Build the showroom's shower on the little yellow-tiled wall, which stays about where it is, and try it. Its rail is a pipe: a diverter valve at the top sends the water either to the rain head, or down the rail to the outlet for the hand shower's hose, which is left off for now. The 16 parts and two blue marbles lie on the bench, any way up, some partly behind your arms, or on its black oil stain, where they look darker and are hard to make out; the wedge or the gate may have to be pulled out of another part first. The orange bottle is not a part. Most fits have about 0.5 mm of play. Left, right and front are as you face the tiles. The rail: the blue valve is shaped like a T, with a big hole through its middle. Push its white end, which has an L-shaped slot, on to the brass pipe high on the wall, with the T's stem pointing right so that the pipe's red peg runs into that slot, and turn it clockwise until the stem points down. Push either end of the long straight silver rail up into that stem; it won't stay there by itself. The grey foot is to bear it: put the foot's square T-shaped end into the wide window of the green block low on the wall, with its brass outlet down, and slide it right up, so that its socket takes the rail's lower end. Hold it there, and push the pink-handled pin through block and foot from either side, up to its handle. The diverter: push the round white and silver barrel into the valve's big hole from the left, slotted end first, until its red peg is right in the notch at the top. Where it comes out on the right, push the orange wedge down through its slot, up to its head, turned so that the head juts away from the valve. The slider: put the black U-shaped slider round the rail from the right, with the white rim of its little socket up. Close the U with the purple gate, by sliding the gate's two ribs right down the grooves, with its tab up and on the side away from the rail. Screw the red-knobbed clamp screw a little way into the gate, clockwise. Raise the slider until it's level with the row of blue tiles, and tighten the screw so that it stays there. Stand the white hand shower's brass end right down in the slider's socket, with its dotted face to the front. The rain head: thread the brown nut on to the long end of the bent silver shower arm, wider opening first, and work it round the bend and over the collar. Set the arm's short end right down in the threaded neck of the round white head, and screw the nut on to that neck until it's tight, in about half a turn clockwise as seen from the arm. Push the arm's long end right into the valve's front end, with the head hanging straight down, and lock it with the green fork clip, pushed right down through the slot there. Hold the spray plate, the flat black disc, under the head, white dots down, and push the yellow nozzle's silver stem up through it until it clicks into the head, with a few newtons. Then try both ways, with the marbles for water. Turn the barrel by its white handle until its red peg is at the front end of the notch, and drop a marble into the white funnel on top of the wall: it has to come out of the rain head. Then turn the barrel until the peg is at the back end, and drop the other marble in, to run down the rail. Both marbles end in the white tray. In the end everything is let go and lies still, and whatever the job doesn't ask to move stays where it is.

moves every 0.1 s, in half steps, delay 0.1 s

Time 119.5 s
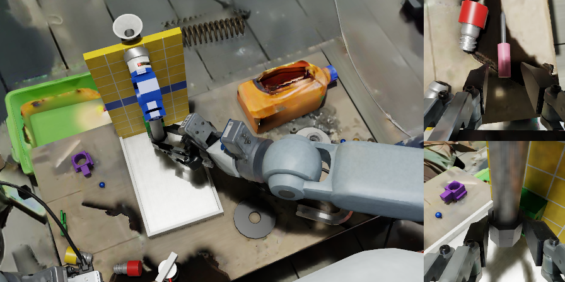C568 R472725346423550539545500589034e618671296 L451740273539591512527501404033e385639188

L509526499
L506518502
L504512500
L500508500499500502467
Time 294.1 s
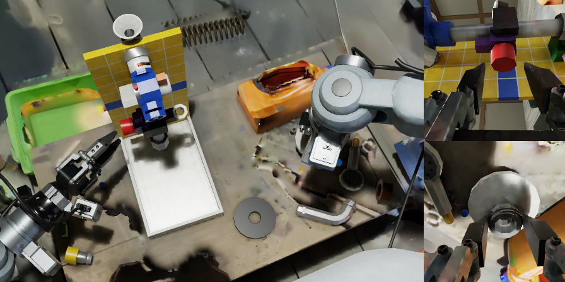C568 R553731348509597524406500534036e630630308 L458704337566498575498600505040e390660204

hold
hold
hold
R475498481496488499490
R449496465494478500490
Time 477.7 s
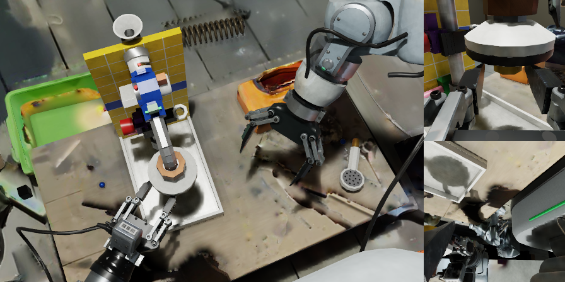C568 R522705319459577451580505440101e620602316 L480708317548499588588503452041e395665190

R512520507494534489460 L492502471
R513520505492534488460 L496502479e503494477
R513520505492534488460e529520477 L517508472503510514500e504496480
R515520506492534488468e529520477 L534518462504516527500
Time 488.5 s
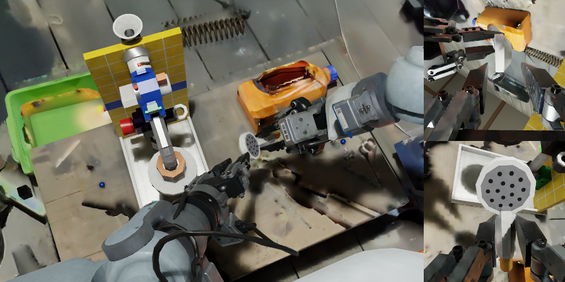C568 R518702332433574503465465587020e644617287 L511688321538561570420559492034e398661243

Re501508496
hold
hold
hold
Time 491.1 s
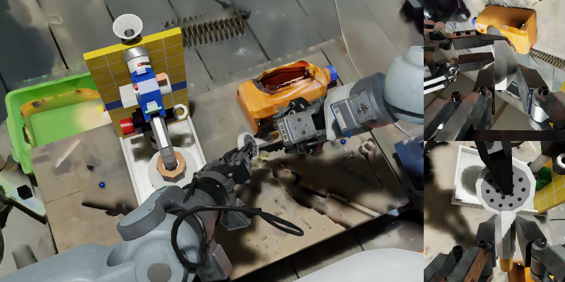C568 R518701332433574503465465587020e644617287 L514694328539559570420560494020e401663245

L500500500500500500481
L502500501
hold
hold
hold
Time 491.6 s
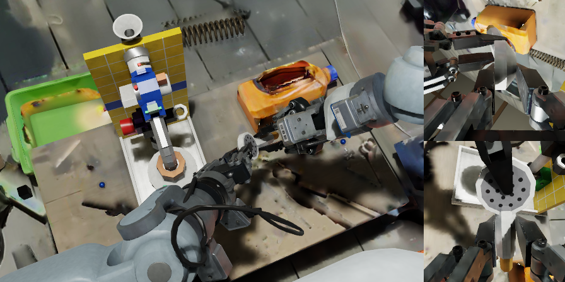C568 R518701332433574503465465587020e644617287 L514694328539559570420560494020e401663245

R500500500499500502514
R500500500499500502513
R500500500499500502511
R503504503
R503504503
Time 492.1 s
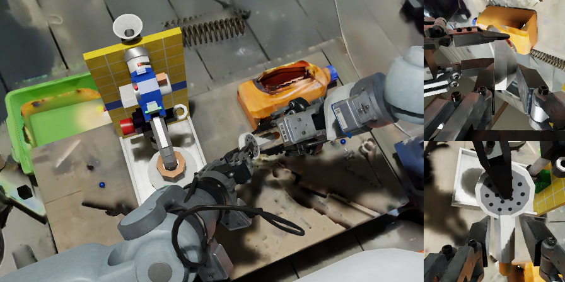C568 R517701332432573502465465587031e644618287 L514694328539559570420560494020e401663245

R504504501
hold
R518486498
R535468499
R535458505
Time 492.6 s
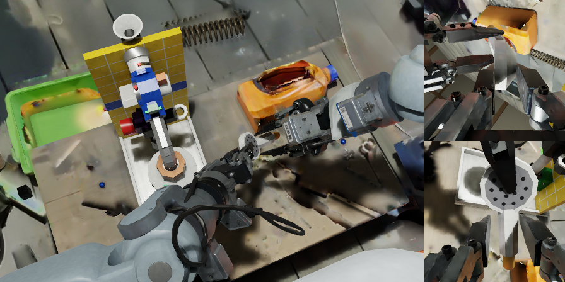C568 R520700331432574501465466587031e645619284 L514694328539559570420560494020e401663245

R530458506
R523470503
R514480503
R506490502
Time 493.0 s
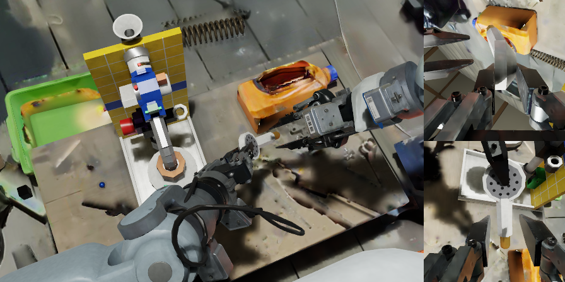C568 R526693331432573502465466587031e648624275 L514694328539559570420560494020e401663245

R501496503
hold
hold
L492496503504510512490
L484494507508520523490
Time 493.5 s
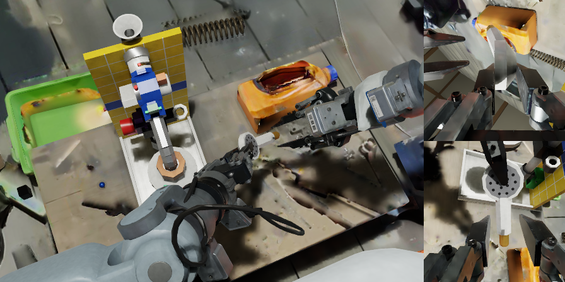C568 R526692331432573502466465587031e648625274 L514694328539560570419559495020e401663246

L480486513510522528490
L480488513509522527490
L480486513509524527490
L478486513508524529490
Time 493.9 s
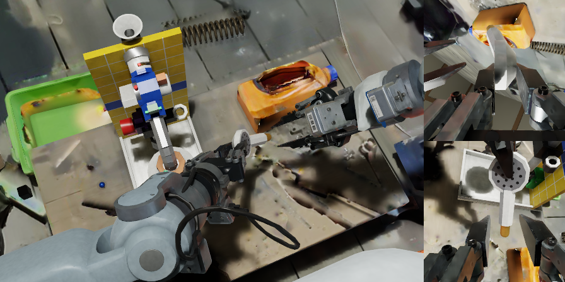C568 R526692331432573502466465587031e648625274 L511692329540563567410542513020e398655248

L480484513508522529490
L480484513510522528490
L480484512509524527490
L478484511508524529490
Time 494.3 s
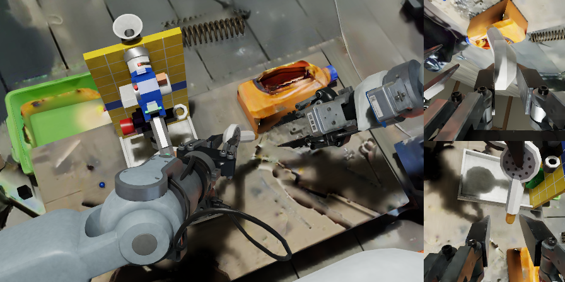C568 R526692331432573502466465587031e648625274 L507690331538568563408522531020e396646251

L477482515508522529490
L480482513509522527490
L482480512509522527490
L483480510508522529490e497412523
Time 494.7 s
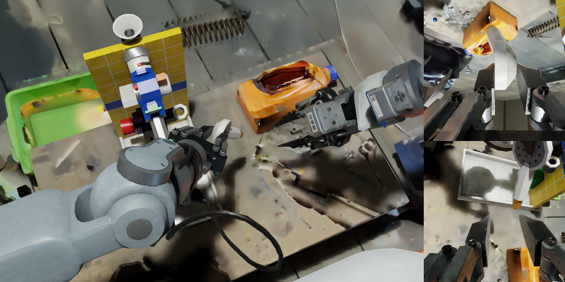C568 R526692331432573502466465587031e648625274 L503687332534572560412502547020e394637254

L485478511508524529490e500398526
L480478512509524532490
L480478512509522532490
L486478509508522529490e513404516
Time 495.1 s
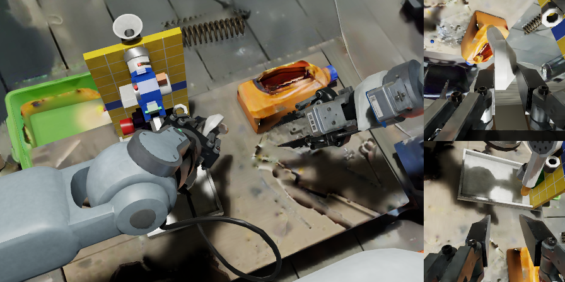C568 R526692331432573502466465587031e648625274 L499684334528576559423482561020e395621258

L485478511508522529490e520368514
L478476513509522532490
L478478513506522533490
L478480511506522533490e545376501
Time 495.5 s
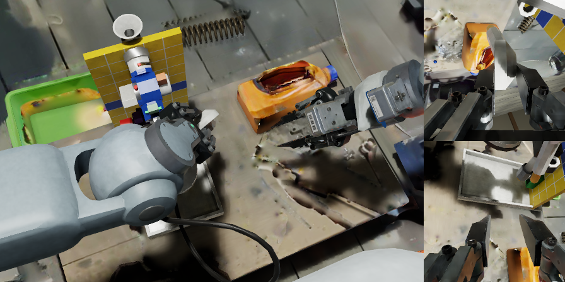C568 R526692331432573502466465587031e648625274 L497680335523579557439465572020e399600260

L474482516509520532490e548386498
L475486514506518528490
L483492510503512520490
L487494512504510517490e538442498
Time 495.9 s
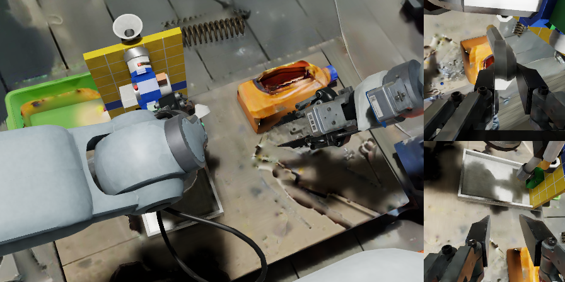C568 R526692331432573502466465587031e648625274 L493678336515580557458452577020e407581260

L487496512504512517490e545434496
L482494512503512519490
L487496510504506512490
L493498508503504508490e538456496
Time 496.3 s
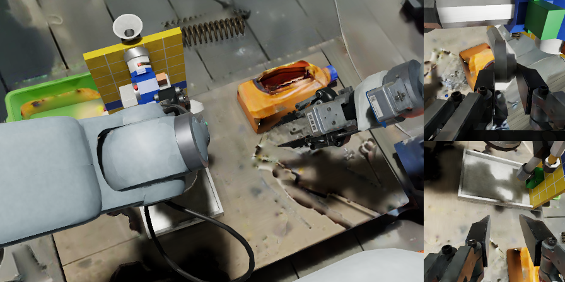C568 R526692331432573502466465587031e648625274 L491677338511581558470447579020e413571259

L493500506501504509490e550444494
L490498504501502507490
L495496507
hold
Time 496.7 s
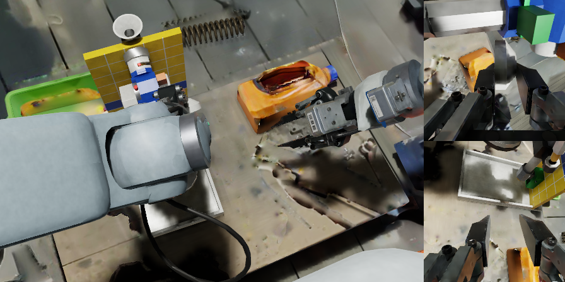C568 R526692331432573502466465587031e648625274 L490678339508581558473446580020e419565259

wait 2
L499502504502502501490
L497506503502504501490
L496508500e532468495
L498508499e543462495
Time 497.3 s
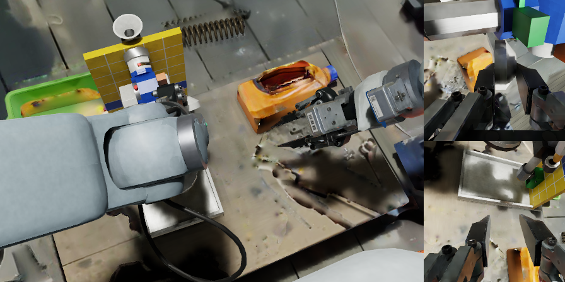C568 R526692331432573502466465587031e648625274 L489678339510580559474445580020e419565258

L493506501
L494508500
L499508502e518488503
L501508503e524486505
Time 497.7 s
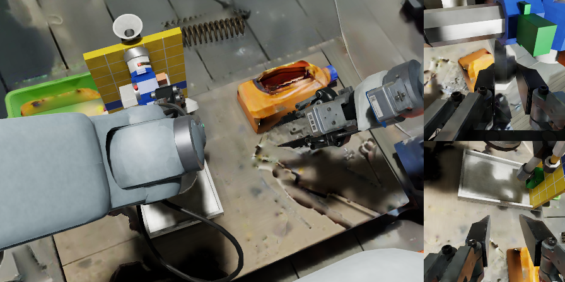C568 R526692331432573502466465587031e648625274 L489679339510581558474445580020e424560258

L498504506
L499502504
hold
hold
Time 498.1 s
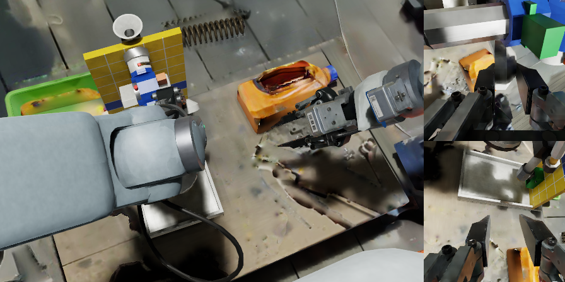C568 R526692331432573502466465587031e648625274 L489680340509581558475445580020e426559259

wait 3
L498506506
L497512507
L497512507
L498510506
L500512506
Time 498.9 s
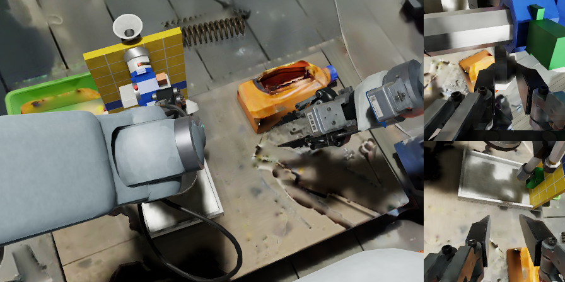C568 R526692331432573502466465587031e648625274 L489682340509581558475445580020e427560260

L500506506
L499504504
L499502504
hold
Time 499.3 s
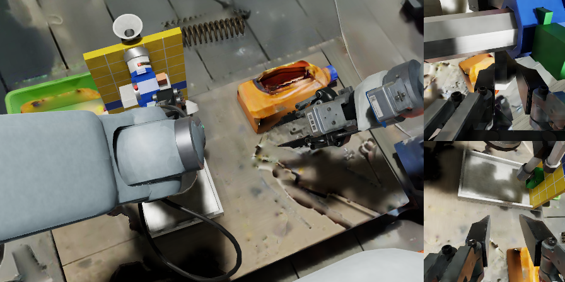C568 R526692331432573502466465587031e648625274 L488684341509581558475445580020e427561261

hold
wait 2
R520522510500502489489 L499500502500500500514
R538544519497504480489 L499500502500500500510
R541550523498502478493 L499502502500500500507
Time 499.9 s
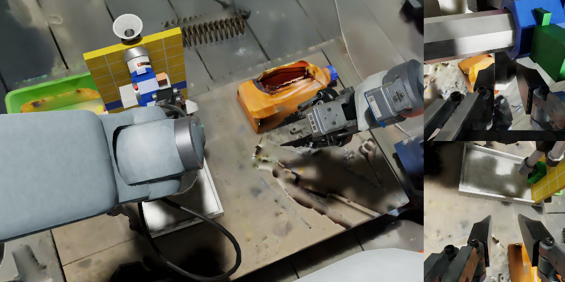C568 R529695333436576503465467587026e648624275 L488684342509580559475445580024e427561261

R544552524496502477500 L500490485
R547556523494504476500 L498474473
R544552524496504477500 L498468467
R546552520496504477500 L500472468497500497500
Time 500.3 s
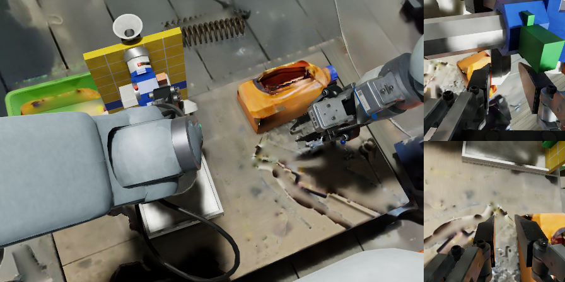C568 R537705338449586503462474589021e646620282 L487680340509580559474444579028e426559258

R549554522496504477500 L501474466495498496500
R548552519496504477500 L502476468495498496500e501474464
R548552519496504477500 L506484468493496491500e501478466
R550554520496502477500 L504490467490492487500
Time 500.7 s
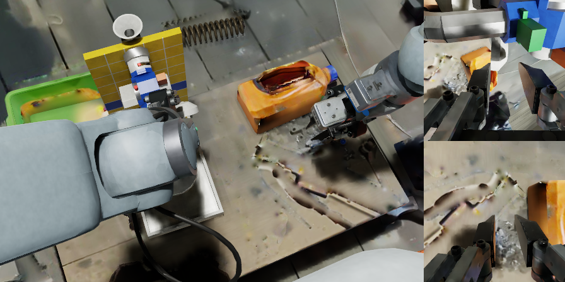C568 R546715342463593502461482590021e643617288 L488675335511581557471447580028e424555251

R551552518496502477500 L504492469491490486500
R553550519496504477500 L505494472490490483500
R555552518497504475500e480496535 L506496470487490480500e485496473
R554550517499504476500e479500532 L505498472488488482500e491492473
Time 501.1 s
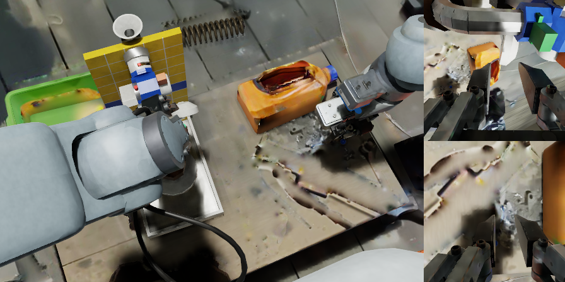C568 R556724346479598501460490591021e639614296 L488673330516583553459457581028e421555246

R549546517498504478500 L495496474488486482500
R552548521498502478500 L496498473485484477500
R542538514498502482500 L497498481490488483500
R529526507498502488500 L496498483488488480500
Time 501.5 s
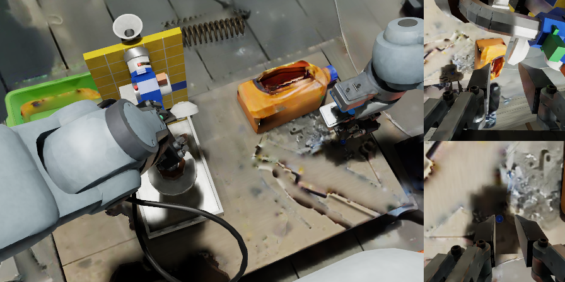C568 R566733350494600501461497592021e635613302 L487672327522585548446470579028e416555241

R524522505497502490500 L493498480482482474500e475508471
R518516503499502493500 L484496485481478471500e473508470
R508508501 L482494491484480474500
R504504500 L481494493484480474500
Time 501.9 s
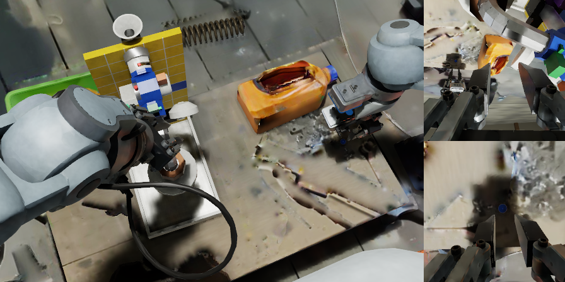C568 R569736350499600500462500592021e632613305 L485671324532585542433489573028e411558237

R504502501 L484496491482478474500
R504502501 L483498493481478473500
R504502500 L484498496483480472500
R503502499 L484498498483478472500
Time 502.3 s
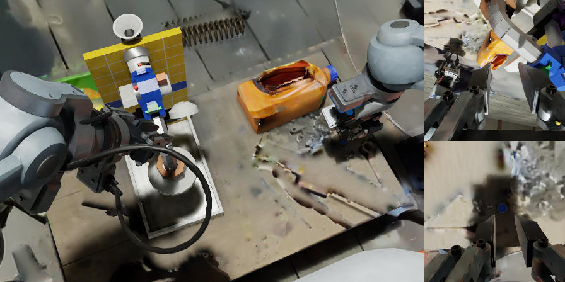C568 R569736351500600500462500592021e632613305 L482670324541583538422511562028e405562232

L484500496482478474500e484512485
L486498499482478474500e488510487
L482496502482478474500
L481498503483478472500
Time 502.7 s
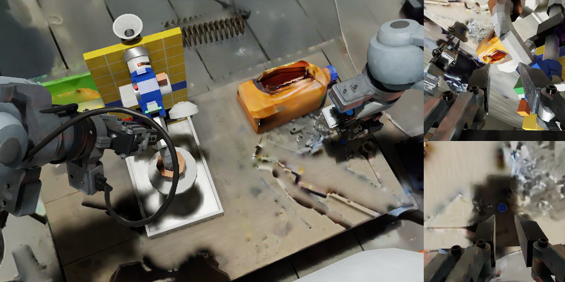C568 R570736351500600500462500592021e632613305 L478669324551578536417533546028e401566229

L484500502485478473500
L485498500485478473500e487514489
L487498501483478472500e491510490
L483498504482478474500
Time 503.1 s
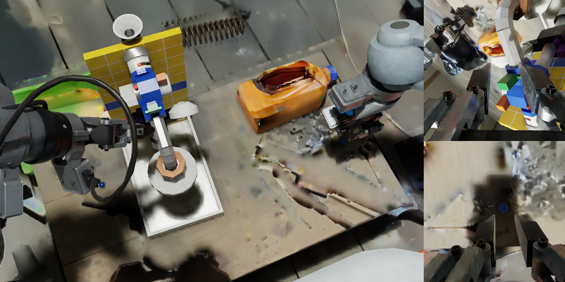C568 R570736350500600500462500592021e632613305 L475669325560572536420553528028e397570227

L484498502482478474500
L484498502485478473500
L484498502485478473500
L486498503483478472500
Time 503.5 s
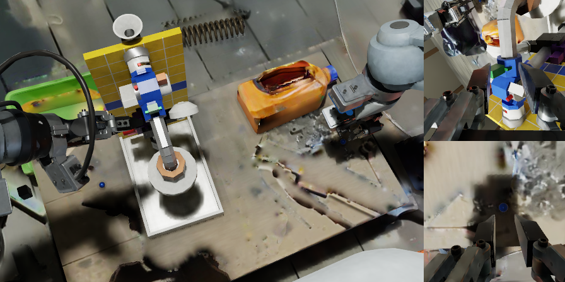C568 R570736350500600500462500592021e632613305 L471668327566564539428569508028e394573225

L486498503483478472500e494510493
L486498503485478473500e494508493
L483500504485478473500
L485498505483478472500
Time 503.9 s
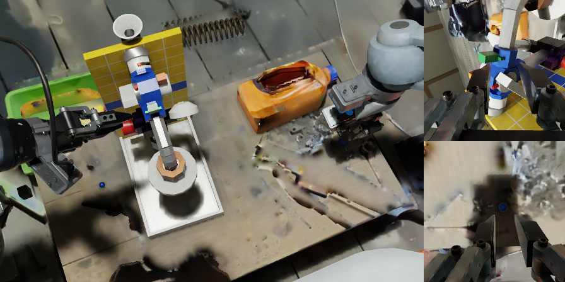C568 R570736350500600500462500592021e632613305 L467668328571555544443581489028e392576223

L485500505483478472500
Re496492505 L487500506485480473500
Re496490505 L487502506485480473500
L489500506485478473500
